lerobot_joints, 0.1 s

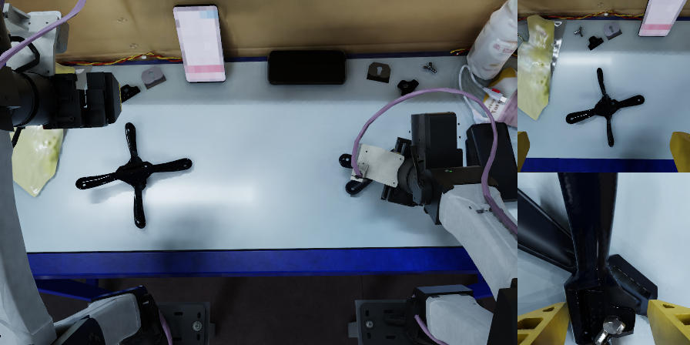R joints 3 72 30 -21 -3 -73, 263 -210 29, 43 7 -90, 88 -25 40, 53. L joints 12 77 97 -83 5 10, 274 273 299, 46 0 -89, 1 -100 1, 94. Camera -17 8 838, 33 3 -94, -1 -100 -4
{"right_j1.pos": 3.1, "right_j2.pos": 72.1, "right_j3.pos": 29.5, "right_j4.pos": -21.5, "right_j5.pos": -2.7, "right_j6.pos": -72.6, "right_grip.pos": 56, "left_j1.pos": 12.0, "left_j2.pos": 77.1, "left_j3.pos": 97.1, "left_j4.pos": -83.4, "left_j5.pos": 5.4, "left_j6.pos": 10.1, "left_grip.pos": 100}

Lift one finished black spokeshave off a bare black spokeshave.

{"right_j1.pos": 3.1, "right_j2.pos": 72.2, "right_j3.pos": 29.4, "right_j4.pos": -22.3, "right_j5.pos": -3.2, "right_j6.pos": -72.5, "right_grip.pos": 57, "left_j1.pos": 12.0, "left_j2.pos": 77.1, "left_j3.pos": 97.1, "left_j4.pos": -83.4, "left_j5.pos": 5.4, "left_j6.pos": 10.1, "left_grip.pos": 100}
